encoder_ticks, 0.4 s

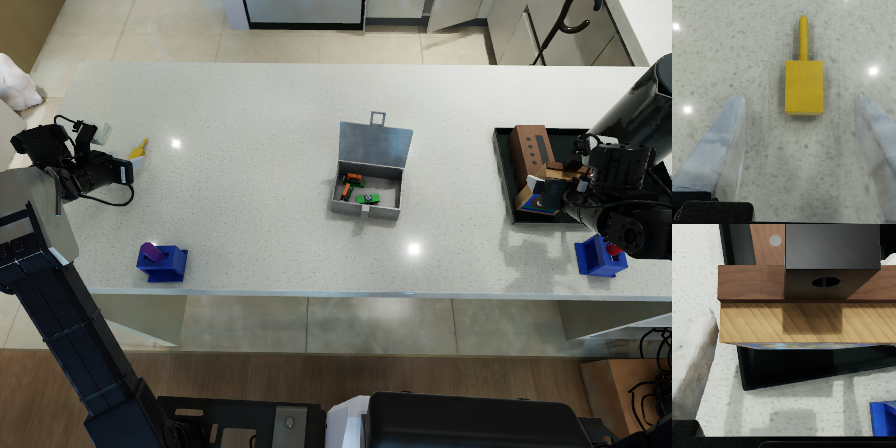R joints 4 109 -57 -11 -10 8, 449 -317 104, 70 -10 -70, -13 -99 0, 95. L joints 31 141 -93 -4 -33 29, 524 541 26, 75 -15 -64, -20 -98 0, 55. Camera 72 74 691, 43 2 -90, 4 -100 0
2091,3290,1402,1928,1939,2141,95,2404,3649,989,2004,1677,2376,55

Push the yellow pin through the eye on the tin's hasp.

2136,3183,1412,2014,1898,2170,96,2380,3688,944,2001,1698,2362,54
